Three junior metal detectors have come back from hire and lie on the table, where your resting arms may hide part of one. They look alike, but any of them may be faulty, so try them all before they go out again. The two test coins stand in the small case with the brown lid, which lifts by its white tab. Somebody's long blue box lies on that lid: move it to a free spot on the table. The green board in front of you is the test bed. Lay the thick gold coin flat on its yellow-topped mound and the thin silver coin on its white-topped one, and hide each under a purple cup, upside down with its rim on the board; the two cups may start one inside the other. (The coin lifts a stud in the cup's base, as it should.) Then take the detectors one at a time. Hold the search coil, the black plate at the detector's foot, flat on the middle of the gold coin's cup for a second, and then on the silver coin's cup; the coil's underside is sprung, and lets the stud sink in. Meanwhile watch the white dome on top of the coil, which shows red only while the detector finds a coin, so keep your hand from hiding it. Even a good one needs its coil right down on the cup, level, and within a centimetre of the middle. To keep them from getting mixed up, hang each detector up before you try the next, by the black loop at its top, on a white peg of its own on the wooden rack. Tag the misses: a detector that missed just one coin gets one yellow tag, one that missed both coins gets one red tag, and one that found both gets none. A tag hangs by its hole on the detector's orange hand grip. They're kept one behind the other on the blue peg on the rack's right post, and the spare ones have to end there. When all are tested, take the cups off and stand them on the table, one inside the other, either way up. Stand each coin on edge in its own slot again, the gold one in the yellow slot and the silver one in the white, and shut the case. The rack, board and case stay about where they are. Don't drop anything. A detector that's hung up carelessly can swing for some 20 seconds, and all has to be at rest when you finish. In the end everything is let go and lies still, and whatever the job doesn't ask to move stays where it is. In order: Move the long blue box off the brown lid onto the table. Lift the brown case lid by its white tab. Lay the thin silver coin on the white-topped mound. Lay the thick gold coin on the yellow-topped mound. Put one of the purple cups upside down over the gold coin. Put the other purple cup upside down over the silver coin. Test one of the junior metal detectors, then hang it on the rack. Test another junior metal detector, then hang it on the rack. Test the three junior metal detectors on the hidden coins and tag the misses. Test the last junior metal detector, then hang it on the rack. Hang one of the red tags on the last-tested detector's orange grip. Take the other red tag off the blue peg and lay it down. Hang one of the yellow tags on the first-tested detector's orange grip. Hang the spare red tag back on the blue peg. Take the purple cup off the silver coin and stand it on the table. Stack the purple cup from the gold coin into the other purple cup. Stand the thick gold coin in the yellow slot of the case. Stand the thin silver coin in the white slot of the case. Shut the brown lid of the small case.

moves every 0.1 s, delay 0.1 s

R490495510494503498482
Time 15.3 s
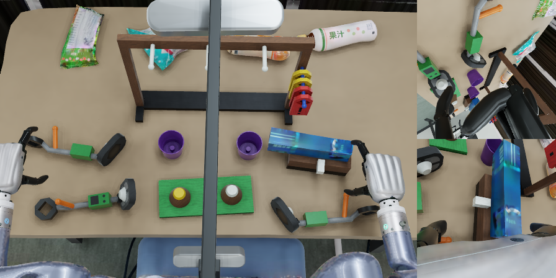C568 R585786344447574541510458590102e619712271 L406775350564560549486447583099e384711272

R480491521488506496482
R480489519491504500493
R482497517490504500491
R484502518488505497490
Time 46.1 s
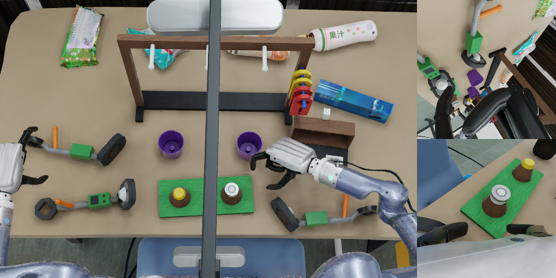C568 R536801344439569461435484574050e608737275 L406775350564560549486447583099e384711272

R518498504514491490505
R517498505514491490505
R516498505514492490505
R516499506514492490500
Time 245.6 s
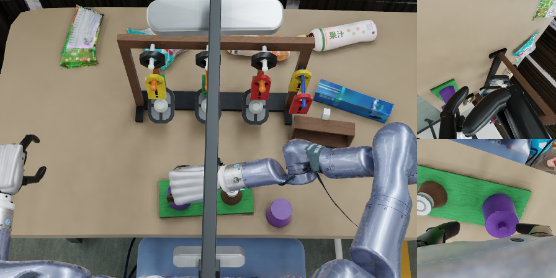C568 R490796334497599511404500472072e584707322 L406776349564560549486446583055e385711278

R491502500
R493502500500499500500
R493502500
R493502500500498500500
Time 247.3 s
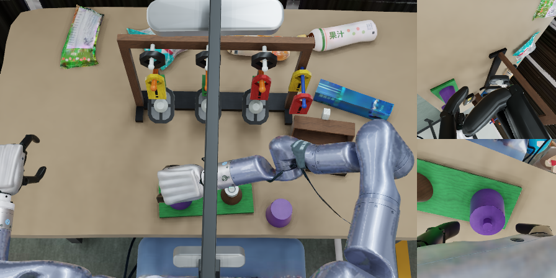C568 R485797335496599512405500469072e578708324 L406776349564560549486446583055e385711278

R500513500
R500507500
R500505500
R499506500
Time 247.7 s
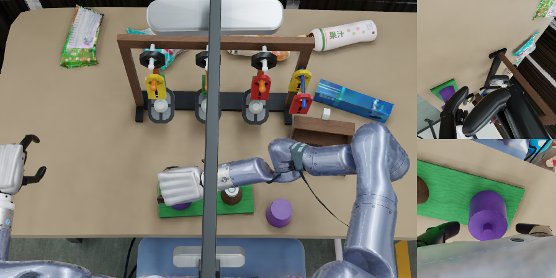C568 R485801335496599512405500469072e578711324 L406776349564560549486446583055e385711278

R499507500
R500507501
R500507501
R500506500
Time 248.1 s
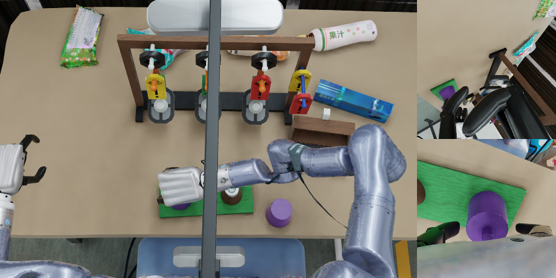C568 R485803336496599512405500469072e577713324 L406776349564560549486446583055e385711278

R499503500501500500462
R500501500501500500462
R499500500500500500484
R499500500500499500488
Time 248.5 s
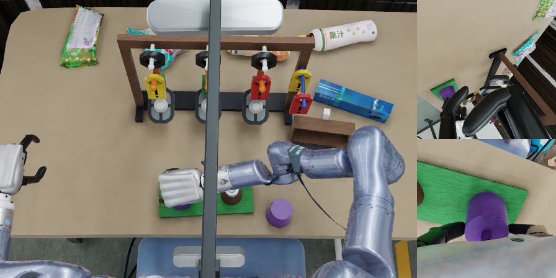C568 R485805336496599512405500469054e577714324 L406776349564560549486446583055e385711278

R499500500500499500488
R500500500500500500488
hold
hold
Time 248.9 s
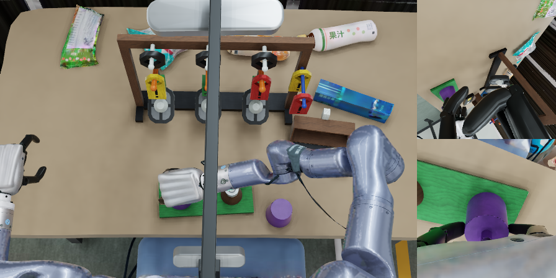C568 R485805336496599512405500469054e576713324 L406776349564560549486446583055e385711278

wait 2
R500484500
R500469500
R502459501
R506458501501501500490
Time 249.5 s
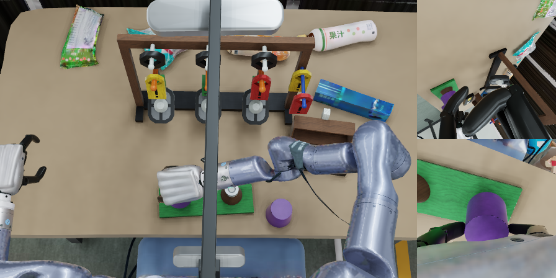C568 R485797335496599512405500469054e579708324 L406776349564560549486446583055e385711278

R518470499501505500490
R529482497500508500490
R535490496499509499490
R534489496500509500490
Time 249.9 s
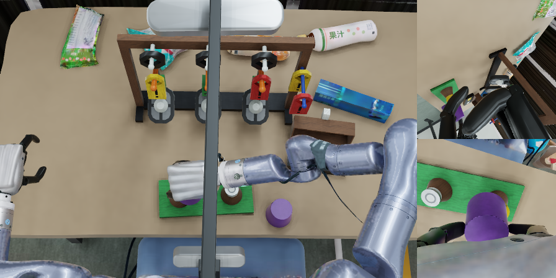C568 R493786334497599512403500475054e589700319 L406776349564560549486446583055e385711278

R535490495500509500490
R534491496499509499490
R535493496499509499490
R536496495500509500490e531499465
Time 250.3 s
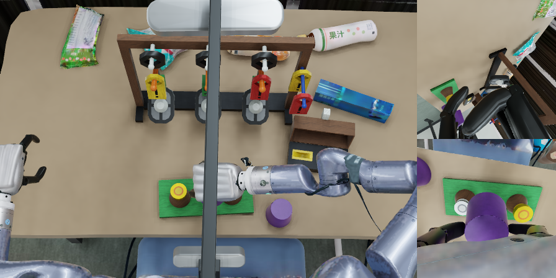C568 R506782331498599512401500487054e602698309 L406776349564560549486446583055e385711278

R534499495500508500490e527500466
R533501496501507499490
R535504495500508500490
R533505494500508500490
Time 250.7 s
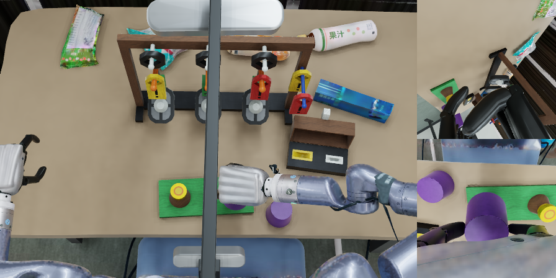C568 R520782329500599511400500499054e612698296 L406776349564560549486446583055e385711278

R532508494499508500490
R532510494499507500490
R532512495500507500490
R520508496500505500490
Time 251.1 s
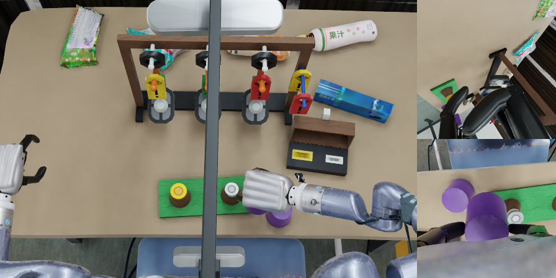C568 R533785327501599511400499509054e618697284 L406776349564560549486446583055e385711278

R516506496499504500490
R515505496499503500490
R517507496499504499490
R513506497e503503486
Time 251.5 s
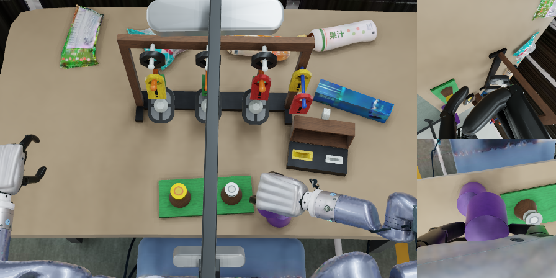C568 R540787326501599510401500515054e620698277 L406776349564560549486446583055e385711278

R511504498500502500490
R508502500
R506502499500502500490
R506503499
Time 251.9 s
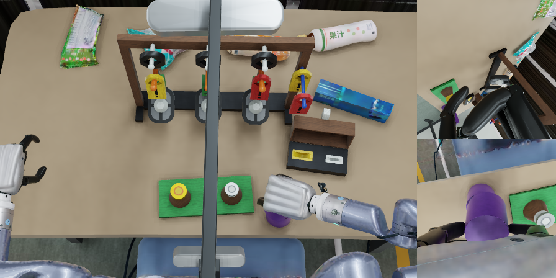C568 R544789325502599510402500518054e620699273 L406776349564560549486446583055e385711278

R507503499
R507502498500501500490
R505502498
R503502499
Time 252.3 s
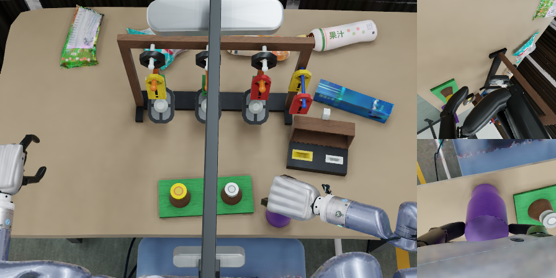C568 R546790325502599510402500520054e621699271 L406776349564560549486446583055e385711278

hold
hold
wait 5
R500509500501500500490
R500516500502500500490
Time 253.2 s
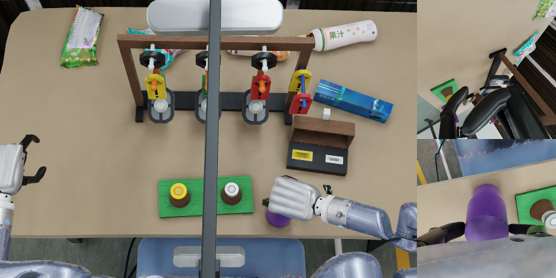C568 R546791325502599511402500520054e621699271 L406776349564560549486446583055e385711278

R500517499502500500490
R499513500
R499511500
R500509500
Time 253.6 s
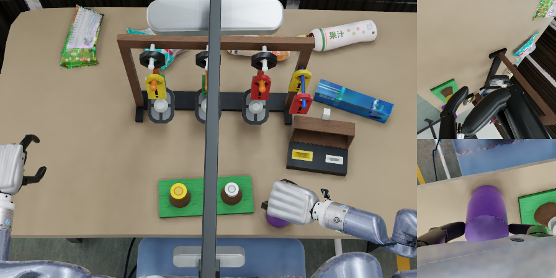C568 R546797325502599513402500520054e621706270 L406776349564560549486446583055e385711278

R499507500
R499506500
R499506500
R499506500
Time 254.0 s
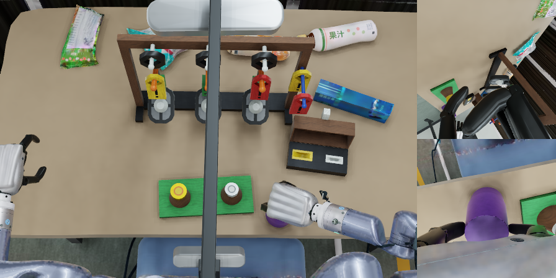C568 R546800325502599513402499520054e620709270 L406776349564560549486446583055e385711278

R499505500
R499502500500500500527
R500501500500500499527
R501501500500500499516
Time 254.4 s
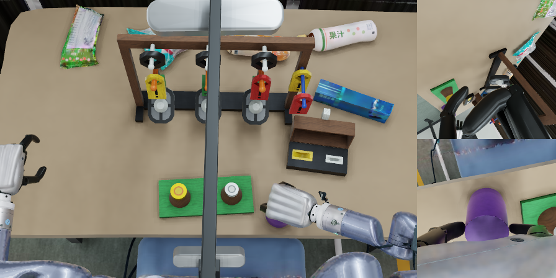C568 R546801325502599513402499520063e620710270 L406776349564560549486446583055e385711278

hold
hold
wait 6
R499485500499500501500
R498471499497501501500
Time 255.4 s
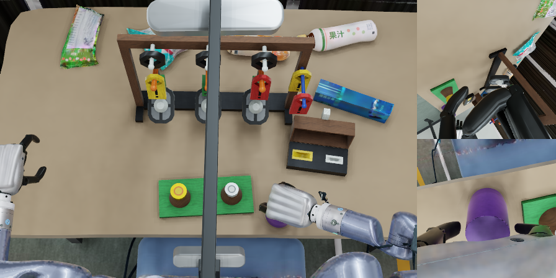C568 R546801324502599512402500520070e620709271 L406776349564560549486446583055e385711278

R496471507492502504500
R496480513487504506500
R496484517485504507496
R494485516484504508500
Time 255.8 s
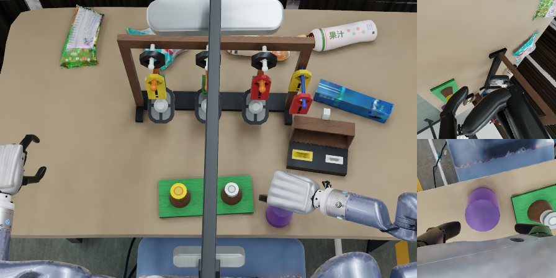C568 R545791327496600497403497524070e619698278 L406776349564560549486446583055e385711278

R491488517484504507500
R487491515484504507500
R481495513485504508500e488504526
R478499511485505508500e488511524
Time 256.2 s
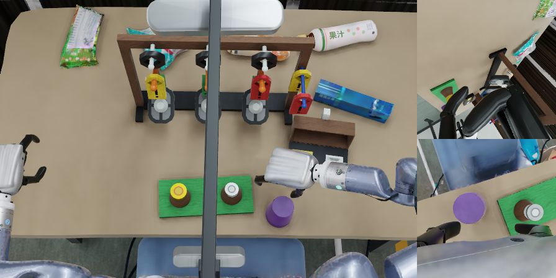C568 R541787333484595474406493533070e614693292 L406776349564560549486446583055e385711278

R472504509485505508500
R468507508484505508500
R465510505484505508500
R464512505485505508500
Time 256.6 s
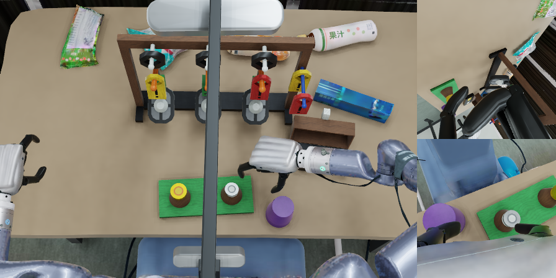C568 R530789337471584455410491542070e608699302 L406776349564560549486446583055e385711278

R474509502490504505500
R474508502491504505500
R470510504487505506500
R475509503490503505500
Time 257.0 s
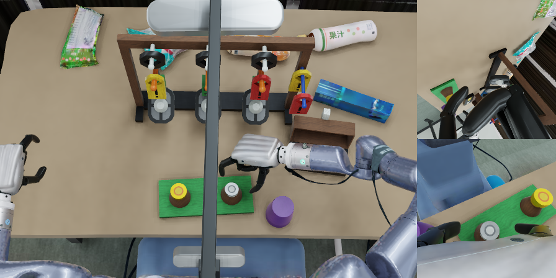C568 R518793339461573444414492550070e602707309 L406776349564560549486446583055e385711278

R474509503490503505495e485523508
R469510503487505507495e481528508
R474508502491503505500
R475507502490504505500
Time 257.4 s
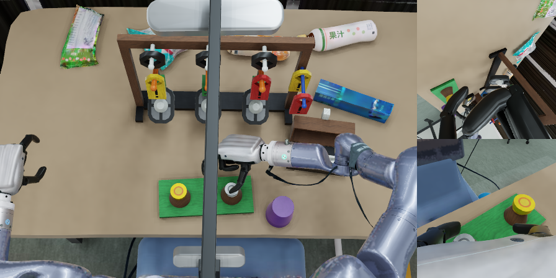C568 R507797340452560436417494556066e595717313 L406776349564560549486446583055e385711278

R475509504489505506500
R475509501490504506500
R485504500495501503500
R487503500496501502500
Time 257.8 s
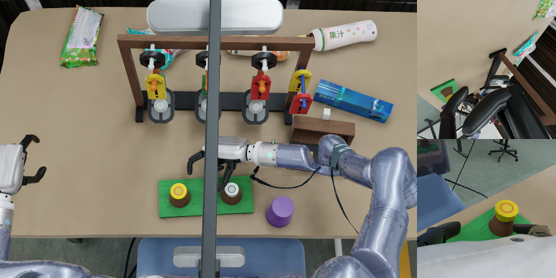C568 R499800341445547431421497561066e587724316 L406776349564560549486446583055e385711278

R487504502495502503500
R487504500494502503500
R489503500495502502500
R491502500497501502500
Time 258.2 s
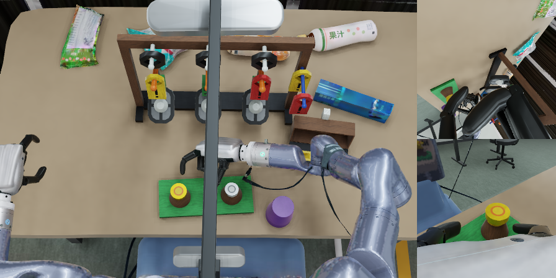C568 R494801342442541430423499563066e583727316 L406776349564560549486446583055e385711278

R492502500497501502500
R493502500497501502500
R493502500497501502500
R493502500497501501500
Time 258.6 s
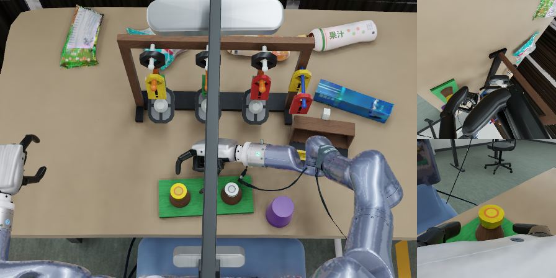C568 R491802342440537429424499565066e580729317 L406776349564560549486446583055e385711278

R495501500
R497500500
hold
hold
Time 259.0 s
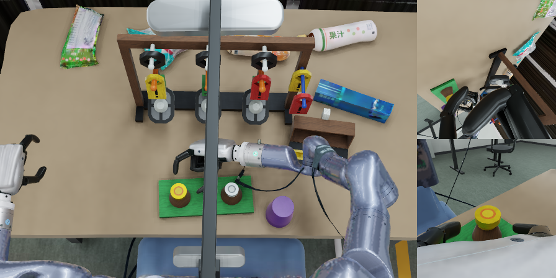C568 R490803342439536429424500565066e578730317 L406776349564560549486446583055e385711278

hold
R495502495
R492504492
R492503491
R496501497
R496501498
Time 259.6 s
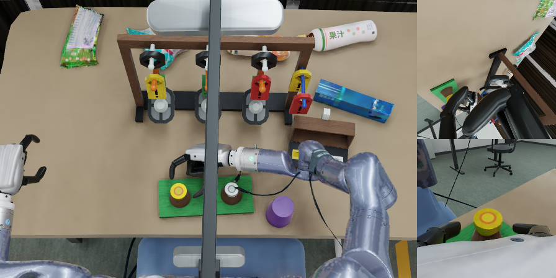C568 R488804340440535429424501565066e578731316 L406776349564560549486446583055e385711278

R495501497
R495501495
R496501496
R496502496
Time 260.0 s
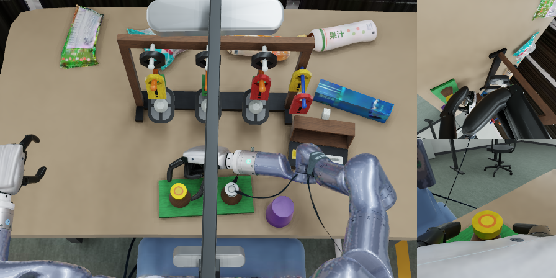C568 R486805338440535429424501565066e578732316 L406776349564560549486446583055e385711278

R496501497
R497500499500501501460
R499499500500501501460
R499499500499500501486
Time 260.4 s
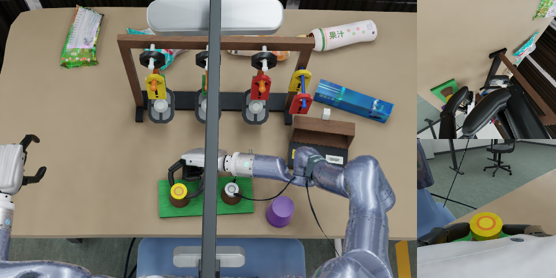C568 R485806337439535429424500565039e578733315 L406776349564560549486446583055e385711278

R499499500500500501489
R500500500500500500489
R500499500499500500489
hold
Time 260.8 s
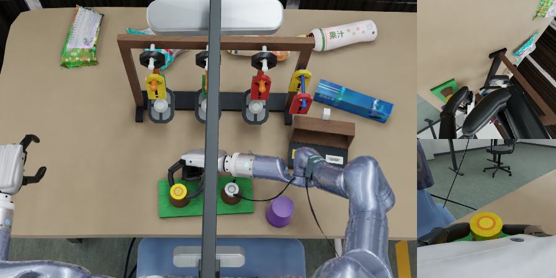C568 R485805337439534429424500565039e578733315 L406776349564560549486446583055e385711278

hold
hold
hold
R502488501502500499490
R505475501503499499490
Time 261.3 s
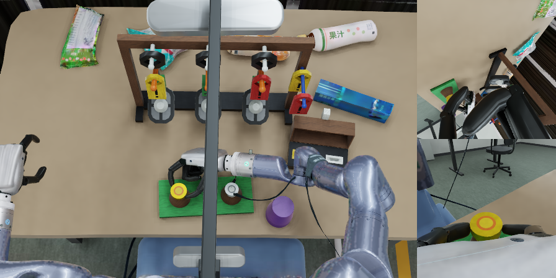C568 R485805337439535429424500565039e579732315 L406776349564560549486446583055e385711278

R516478507508498497490
R526490511514497494490
R530495512516496492490
R530494511515495492490
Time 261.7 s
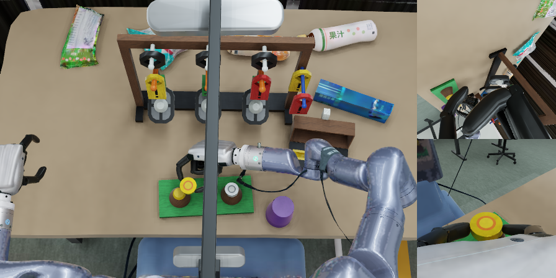C568 R492798339445549432421496561039e587724316 L406776349564560549486446583055e385711278

R530494512516495493490
R530494512516496493490e521486490
R530495511515496493490
R531496511516495492490
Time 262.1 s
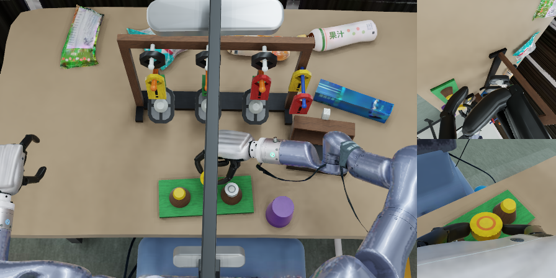C568 R505796344456569442416492553039e595716313 L406776349564560549486446583055e385711278

R531497511516496492490
R530497510516496493490
R531499510516496493490
R531500511516495493490
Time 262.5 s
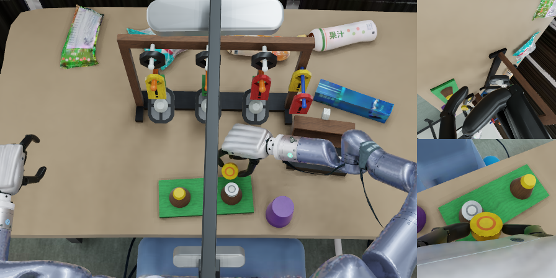C568 R517796348469585458411490545039e602711309 L406776349564560549486446583056e385711278

R531502511516495493490
R530502510516495493490
R531503509515496493490
R531504510516496493490
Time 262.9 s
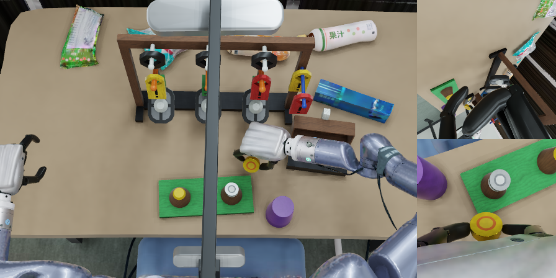C568 R530797352481596478407490535039e607710303 L406776349564560549486446583056e385711278

R531507510516496492490e513510478
R531507510515496493490
R532509511516495493490
R532509510516495493490
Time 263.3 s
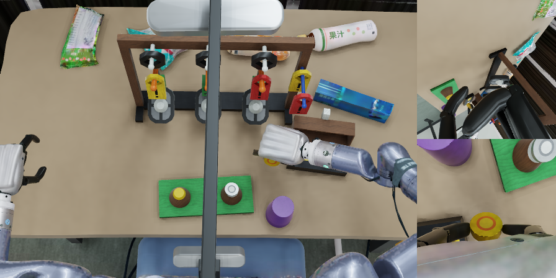C568 R543800356493600500404494526039e612713295 L406776349564560549486446583056e385711278

R518505504509498496490
R515504504507499497490
R517504507510497496490
R520507506509498496490
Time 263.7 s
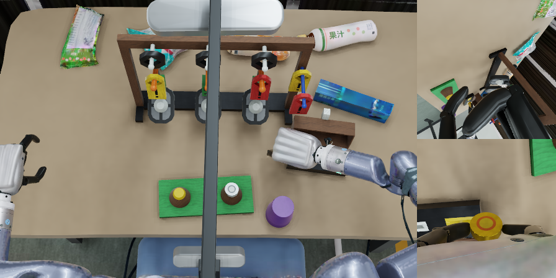C568 R552802359501599516402497521039e613716290 L406776349564560549486446583056e385711278

R510503503505499498490
R507502502504499499490
R508502504505498498490
R510503503505499498490
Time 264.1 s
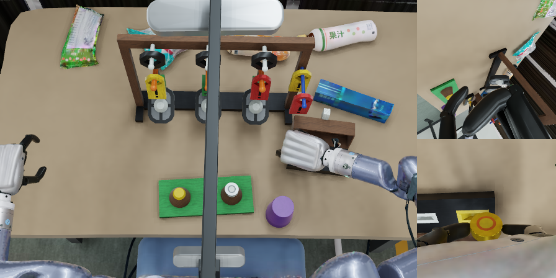C568 R557804360504597525402500518039e614719287 L406776349564560549486446583056e385711278

R507502503504499499490
R506502502503499499490
R506501503503499499490
R505501502503499499490
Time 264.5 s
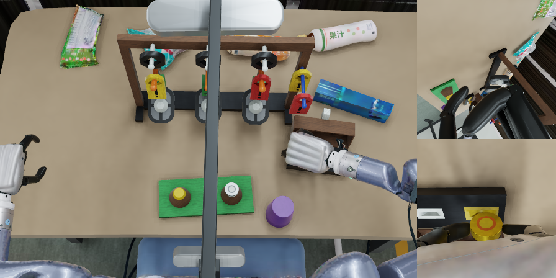C568 R561805361506595530401501516039e614721286 L406776349564560549486446583056e385711278

R506502502503500499490
R504501502503500499490
R502500501
hold
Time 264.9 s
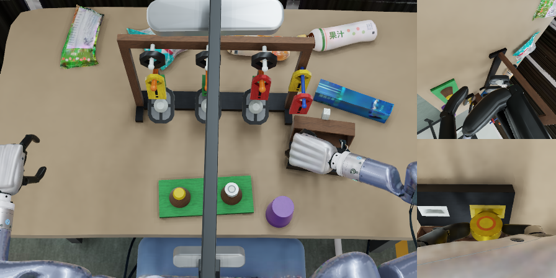C568 R563805362508594534401503515039e614722285 L406776349564560549486446583056e385711278

hold
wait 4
R500505500
R500508499
R500509499
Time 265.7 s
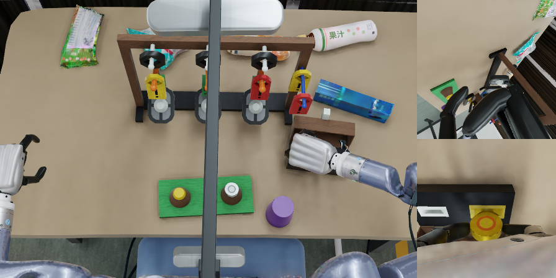C568 R563806362508594534401502516039e613723284 L406776349564560549486446583056e385711278

R499506499
R499506499
R499506499
R500509499
